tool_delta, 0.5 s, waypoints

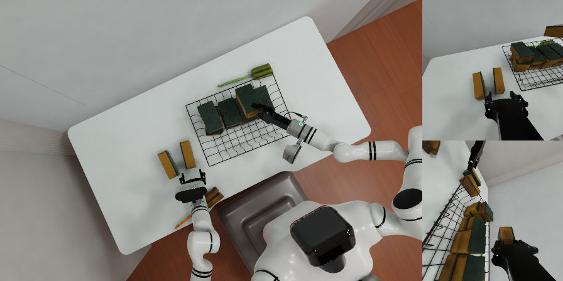R 155 1040 202, -82 29 50, -13 -94 32, 26. L -76 1129 -37, -18 80 57, 97 6 23, 61. Camera 1225, 0 100 8, 100 0 0

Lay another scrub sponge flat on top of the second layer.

R500500500500500500494 L496499502497498492501
